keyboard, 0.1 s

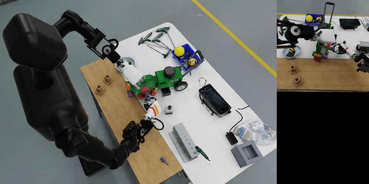R 61 1178 636, -37 16 92, 93 -1 38, 24, tips -40 128 184, -44 174 203, -47 126 145, -65 132 133, -87 137 128. L -12 1051 650, 13 98 -12, 63 -18 -75, 35, tips 36 104 196, 38 173 208, 41 119 149, 61 124 139, 84 127 136. Camera 1270, 0 86 50, 100 0 0

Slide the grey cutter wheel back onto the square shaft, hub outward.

R> w2 x24 L> z6
